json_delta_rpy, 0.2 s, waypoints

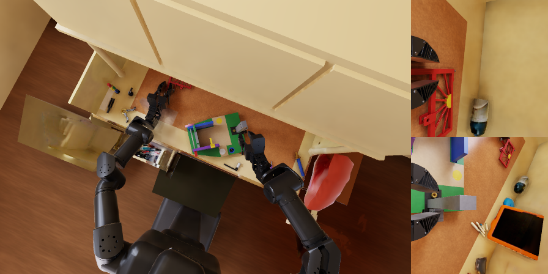R 597 -86 171, 58 41 -71, 58 -82 -1, 31. L 728 403 18, 96 8 -27, 9 -100 3, 27. Camera 413 46 1126, 11 4 -99, 38 -93 0

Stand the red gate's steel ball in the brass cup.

{"right": {"position": {"x": 0.1, "y": -0.2, "z": -0.1}, "rotation": {"roll": -0.1, "pitch": 0.0, "yaw": -0.1}, "grip": 0.34}, "left": {"position": {"x": 1.9, "y": -0.2, "z": 0.9}, "rotation": {"roll": 0.4, "pitch": 0.1, "yaw": 0.0}, "grip": 0.00}}
